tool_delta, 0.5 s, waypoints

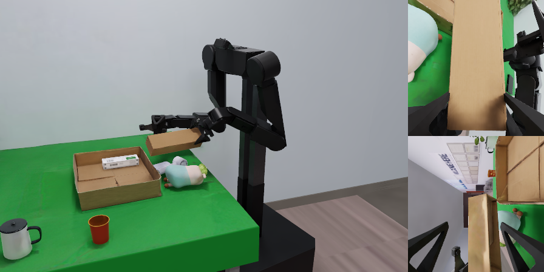R -228 623 1742, -5 0 -100, 1 100 0, 99. L -53 644 1748, -72 68 15, -40 -58 71, 72. Base. Camera 827, 0 34 94, 100 0 0

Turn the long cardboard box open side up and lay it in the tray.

R500500500501500500501 L544505509460501476494 B500500500
